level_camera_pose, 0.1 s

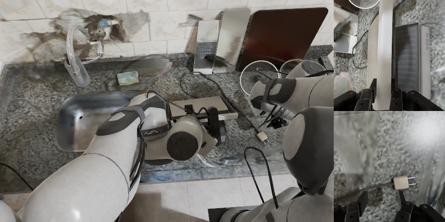R 419 870 389, 1 100 -1, 29 -2 -96, 55. L 96 778 346, 18 82 54, 13 53 -84, 26. Camera 973, 0 90 44, 100 0 0
R605717347501600499529498404055 L524694336518582554513553416026

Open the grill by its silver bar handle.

R604718347500600500563500422055 L522686346518588545513543411026
